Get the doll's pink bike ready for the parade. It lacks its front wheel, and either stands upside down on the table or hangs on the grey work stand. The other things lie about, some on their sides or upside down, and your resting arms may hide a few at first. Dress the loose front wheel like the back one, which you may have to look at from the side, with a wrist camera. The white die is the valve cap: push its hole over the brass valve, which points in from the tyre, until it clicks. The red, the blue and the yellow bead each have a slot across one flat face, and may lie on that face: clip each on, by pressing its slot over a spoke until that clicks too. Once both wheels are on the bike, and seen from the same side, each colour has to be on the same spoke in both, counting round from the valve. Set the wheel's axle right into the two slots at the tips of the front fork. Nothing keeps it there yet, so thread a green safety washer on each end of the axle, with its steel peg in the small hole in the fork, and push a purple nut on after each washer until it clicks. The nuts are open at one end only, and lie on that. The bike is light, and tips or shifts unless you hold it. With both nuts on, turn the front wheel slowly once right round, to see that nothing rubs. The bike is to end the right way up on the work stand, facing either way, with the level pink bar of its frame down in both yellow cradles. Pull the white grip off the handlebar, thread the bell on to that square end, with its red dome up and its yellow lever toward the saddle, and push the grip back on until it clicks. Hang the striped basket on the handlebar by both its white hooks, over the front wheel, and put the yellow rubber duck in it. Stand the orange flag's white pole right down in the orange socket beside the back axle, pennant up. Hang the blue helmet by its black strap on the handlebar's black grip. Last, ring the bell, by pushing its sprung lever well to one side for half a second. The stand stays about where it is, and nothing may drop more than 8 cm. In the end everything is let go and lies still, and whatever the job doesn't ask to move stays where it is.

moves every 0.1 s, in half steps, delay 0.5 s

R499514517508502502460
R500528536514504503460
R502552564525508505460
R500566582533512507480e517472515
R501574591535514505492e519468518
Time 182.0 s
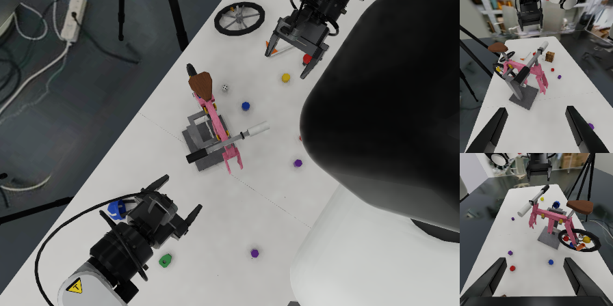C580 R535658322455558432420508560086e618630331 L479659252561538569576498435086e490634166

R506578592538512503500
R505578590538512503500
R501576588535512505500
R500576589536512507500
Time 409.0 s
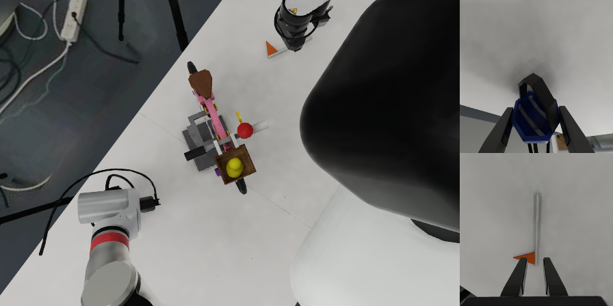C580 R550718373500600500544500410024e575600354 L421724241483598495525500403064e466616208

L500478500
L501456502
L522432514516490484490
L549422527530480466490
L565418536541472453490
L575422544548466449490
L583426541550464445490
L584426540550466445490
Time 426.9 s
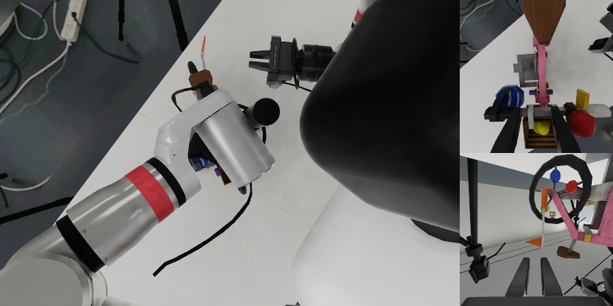C580 R517675336401503511489500401016e582611351 L497658281487594531592500539043e463574223

L500492500
L500494500
L500494500
L501492502
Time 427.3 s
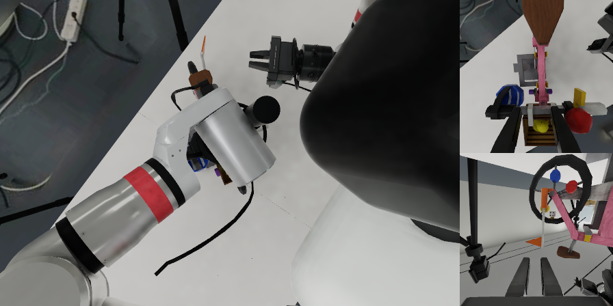C580 R517675336401503511489500401016e582611351 L497657281487594531592500539043e463575223

L501492502
L500492500
L500492500
L500492500
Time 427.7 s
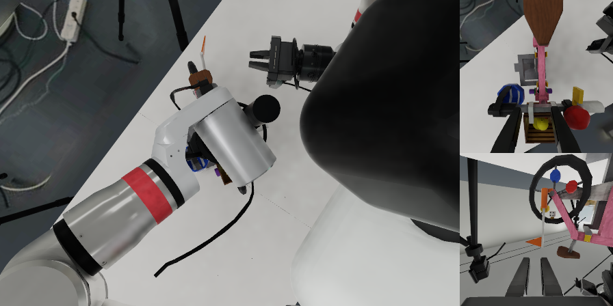C580 R517675336401503511489500401016e582611351 L497656281487594531592500539043e463574223

L500492500e497506495
L502492499e497508495
L503496498
L502498499
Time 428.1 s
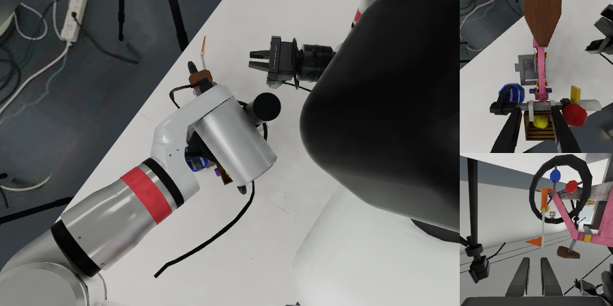C580 R517675336401503511489500401016e582611351 L497655281487594531592500539043e463573222

hold
hold
hold
L509488513501500497500
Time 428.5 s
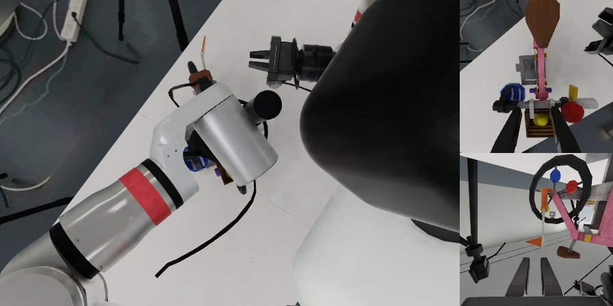C580 R517675336401503511489500401016e582611351 L497653281487594531592500539043e462574222

L516476528
L531478542
L542486544
L539500537
L527512530e514526536
L509524518e506534520
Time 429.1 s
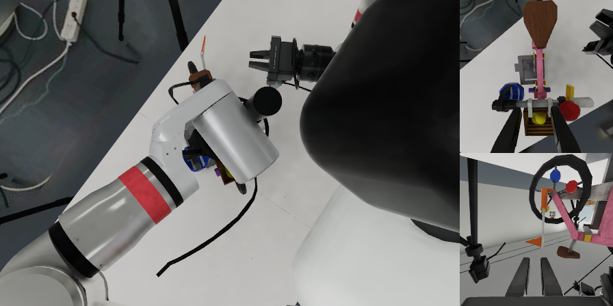C580 R517675336401503511489500401016e582611351 L499651283488594531592498539043e464573224

L502532511
L493530504
L490528499
L481516493
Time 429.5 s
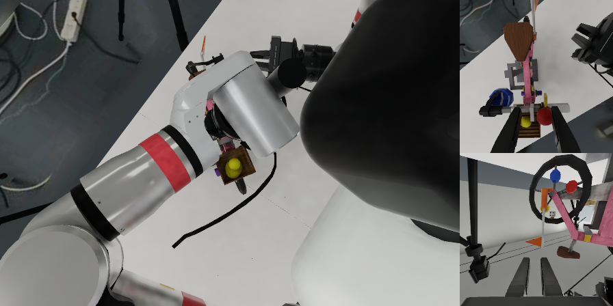C580 R517675336401503511489500401016e582611351 L505651291488594532592499539043e467574232

L473506489
L475502488
L479504490
L482504491
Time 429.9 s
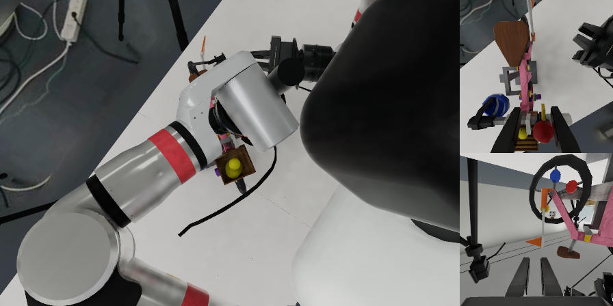C580 R517675336401503511489500401016e582611351 L505656292488594532592499539043e467579233

L482502491
L488502493
L498504497
L501504497
